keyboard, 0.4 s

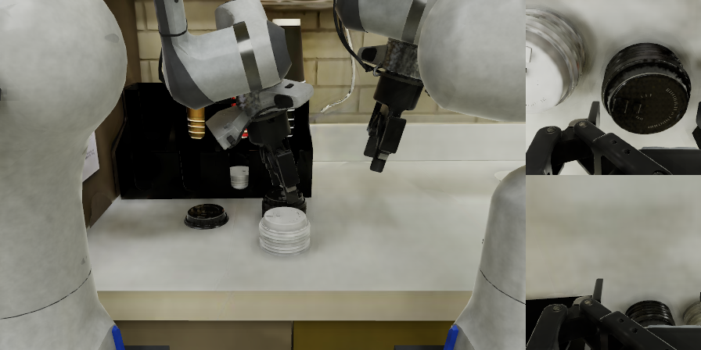R 201 250 758, -24 97 3, -10 0 -100, 87. L 40 304 746, 24 97 6, -25 0 97, 87. Camera 352, 0 34 94, 100 1 0

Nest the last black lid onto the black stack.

R> w2 L> a9 r31 s3
